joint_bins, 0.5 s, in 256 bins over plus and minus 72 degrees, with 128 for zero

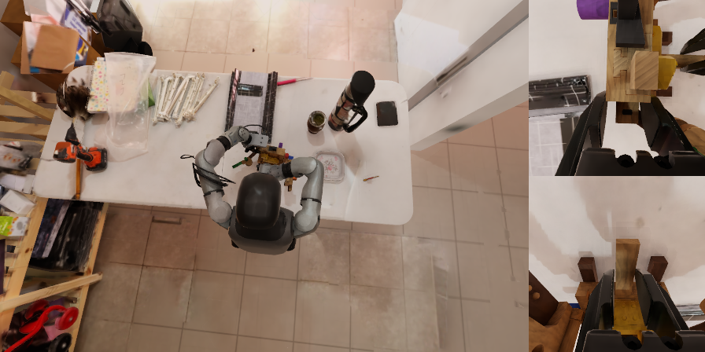R joints -102 -23 107 -10 -12 19 60, 230 6 39, 18 -3 -98, 13 99 0, 20. L joints -108 44 -125 27 -70 -4 -49, 325 51 85, -4 -53 -85, -99 12 -3, 32. Camera -8 -13 1044, 21 3 -98, 12 -99 -1

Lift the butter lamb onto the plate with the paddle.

129 130 128 116 127 142 131 19 128 128 128 128 128 128 128 53
